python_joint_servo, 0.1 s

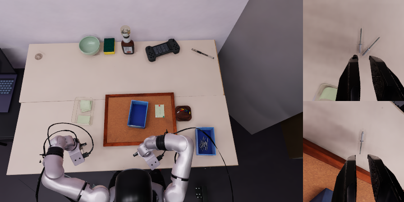R joints -114 -36 111 -18 -17 -31 48, 191 -26 61, 1 0 -100, -57 82 0, 15. L joints -105 85 -128 18 27 -57 -27, 224 306 63, -1 0 -100, -42 91 1, 14. Camera 67 -46 1130, 35 -2 -94, -3 -100 1
right.servo_j([-1.994, -0.630, 1.936, -0.307, -0.292, -0.546, 0.830])
right.gripper.move(0.015)
left.servo_j([-1.836, 1.487, -2.236, 0.309, 0.472, -0.996, -0.466])
left.gripper.move(0.014)

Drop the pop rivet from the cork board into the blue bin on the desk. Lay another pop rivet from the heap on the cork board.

right.servo_j([-1.986, -0.627, 1.940, -0.313, -0.295, -0.527, 0.835])
right.gripper.move(0.016)
left.servo_j([-1.834, 1.486, -2.235, 0.311, 0.472, -0.996, -0.465])
left.gripper.move(0.013)
